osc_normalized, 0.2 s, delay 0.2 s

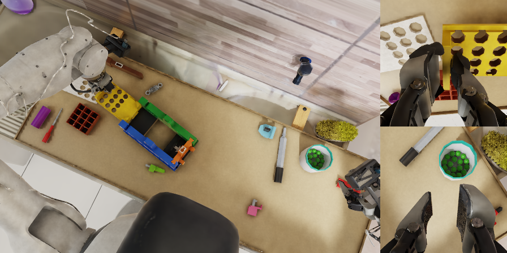R 386 -329 208, 36 55 -75, 84 -54 2, 26. L 387 364 87, -2 1 -100, -24 -97 -1, 8. Camera 189 1 1060, 19 8 -98, 40 -91 0

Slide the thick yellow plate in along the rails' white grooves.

[0.000, 0.000, 0.000, 0.000, 0.000, 0.000, 0.55, 0.000, 0.003, 0.001, 0.000, 0.000, 0.000, 1.00]
